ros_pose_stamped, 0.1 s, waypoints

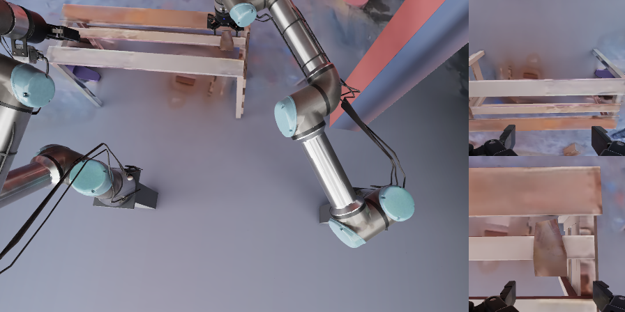R 677 116 543, 9 0 -100, 1 -100 0, 88. L 369 557 847, 49 -1 -87, 3 100 0, 87. Camera -143 19 1517, 28 2 -96, 8 -100 1
right_pose: {position: {x: 0.6767, y: 0.1160, z: 0.5434}, orientation: {x: 0.999, y: 0.004, z: 0.047, w: 0.002}}
right_gripper: {position: 0.0876}
left_pose: {position: {x: 0.3693, y: 0.5569, z: 0.8475}, orientation: {x: 0.014, y: 0.967, z: -0.003, w: 0.253}}
left_gripper: {position: 0.0874}

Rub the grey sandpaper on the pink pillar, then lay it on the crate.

finished: true
